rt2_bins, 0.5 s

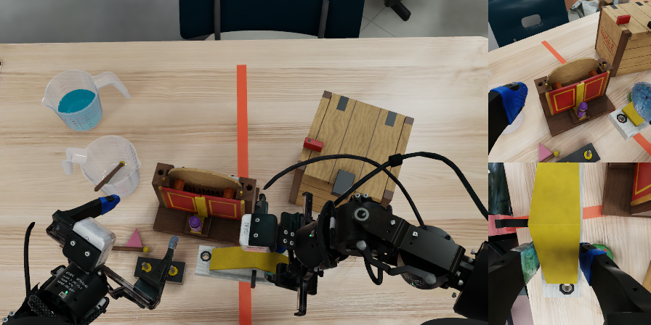R 186 -39 128, 1 47 -88, 99 -11 -5, 32. L 220 130 222, 80 -53 -26, -56 -83 -3, 92. Camera 1 2 865, 43 0 -90, 0 -100 0

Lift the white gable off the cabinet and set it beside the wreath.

0 108 115 96 121 123 142 255 128 128 128 128 128 128 0
